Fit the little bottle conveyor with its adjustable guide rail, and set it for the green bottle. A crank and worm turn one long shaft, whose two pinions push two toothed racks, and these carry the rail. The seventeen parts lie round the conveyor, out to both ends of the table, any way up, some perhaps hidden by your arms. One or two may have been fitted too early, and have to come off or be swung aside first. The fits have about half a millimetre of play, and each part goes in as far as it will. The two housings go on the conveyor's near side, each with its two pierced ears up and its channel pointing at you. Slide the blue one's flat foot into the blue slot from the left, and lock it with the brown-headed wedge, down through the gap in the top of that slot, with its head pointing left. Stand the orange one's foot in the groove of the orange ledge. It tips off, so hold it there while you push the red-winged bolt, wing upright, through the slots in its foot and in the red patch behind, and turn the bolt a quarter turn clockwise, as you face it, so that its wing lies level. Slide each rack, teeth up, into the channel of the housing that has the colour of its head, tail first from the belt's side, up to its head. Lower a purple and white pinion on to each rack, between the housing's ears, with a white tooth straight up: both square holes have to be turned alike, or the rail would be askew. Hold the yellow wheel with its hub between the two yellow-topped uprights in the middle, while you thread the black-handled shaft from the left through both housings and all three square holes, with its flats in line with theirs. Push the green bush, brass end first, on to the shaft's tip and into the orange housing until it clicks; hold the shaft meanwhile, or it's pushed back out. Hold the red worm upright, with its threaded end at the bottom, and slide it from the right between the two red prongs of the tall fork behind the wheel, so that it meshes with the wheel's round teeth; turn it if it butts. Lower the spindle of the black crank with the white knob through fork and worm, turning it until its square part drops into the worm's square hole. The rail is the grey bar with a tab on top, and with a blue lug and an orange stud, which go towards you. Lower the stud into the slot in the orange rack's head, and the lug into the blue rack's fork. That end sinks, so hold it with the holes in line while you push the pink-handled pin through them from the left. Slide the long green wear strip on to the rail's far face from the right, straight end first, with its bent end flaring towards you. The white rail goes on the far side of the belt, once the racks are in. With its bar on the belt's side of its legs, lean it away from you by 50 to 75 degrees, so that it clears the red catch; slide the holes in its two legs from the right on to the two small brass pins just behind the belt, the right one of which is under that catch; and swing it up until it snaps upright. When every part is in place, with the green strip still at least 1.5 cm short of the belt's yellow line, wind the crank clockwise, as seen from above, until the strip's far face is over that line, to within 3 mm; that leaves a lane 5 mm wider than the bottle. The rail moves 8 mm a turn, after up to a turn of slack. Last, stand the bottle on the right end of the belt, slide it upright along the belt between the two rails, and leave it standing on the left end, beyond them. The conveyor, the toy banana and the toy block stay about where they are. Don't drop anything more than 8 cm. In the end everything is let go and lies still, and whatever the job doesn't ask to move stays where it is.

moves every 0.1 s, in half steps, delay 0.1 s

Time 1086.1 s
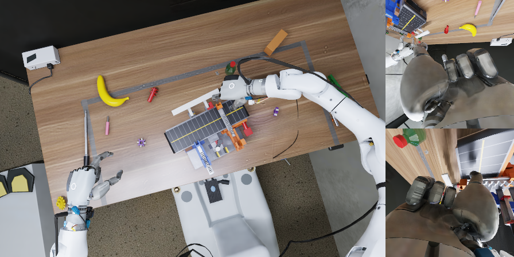C584 R534753301500600500589500454052e631673248 L438717240544580540451484586053e447691101

L489494502
L498494502
L502494502
L502496502
L502496502
L502496502
L504496501
L504496501
L502496500
L502496500
L502496500
L502496500
L502496500
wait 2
R506500489
